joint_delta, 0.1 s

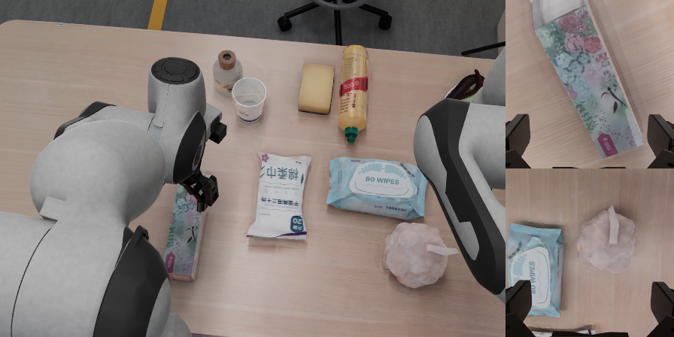R joints -1 -40 0 -154 0 113 45, 326 -253 305, -3 0 -100, -100 0 3, 85. L joints 11 -14 -20 -159 -4 136 -25, 331 209 137, -17 5 -98, -43 -90 3, 85. Camera -125 31 1201, 44 4 -90, 10 -100 0

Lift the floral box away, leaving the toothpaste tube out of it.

L519568487510499532385500
